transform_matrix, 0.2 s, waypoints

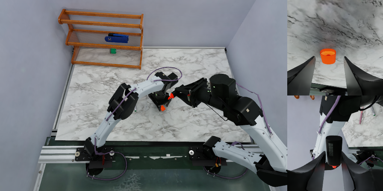R 186 -101 336, 66 56 -50, -39 -31 -86, 25. L 266 -74 17, 0 -1 -100, 58 -82 1, 49. Camera -171 52 941, 49 -1 -87, -1 -100 1
right matrix: 0.643 -0.391 0.659 0.186 -0.766 -0.315 0.561 -0.101 -0.012 -0.865 -0.502 0.336; gripper: 0.025
left matrix: 0.815 0.579 0.000 0.266 0.579 -0.815 -0.009 -0.074 -0.005 0.007 -1.000 0.017; gripper: 0.049

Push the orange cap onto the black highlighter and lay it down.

right matrix: 0.643 -0.392 0.658 0.186 -0.765 -0.315 0.561 -0.101 -0.013 -0.865 -0.502 0.336; gripper: 0.000
left matrix: 0.822 0.569 -0.004 0.266 0.569 -0.822 -0.010 -0.072 -0.009 0.006 -1.000 0.014; gripper: 0.050
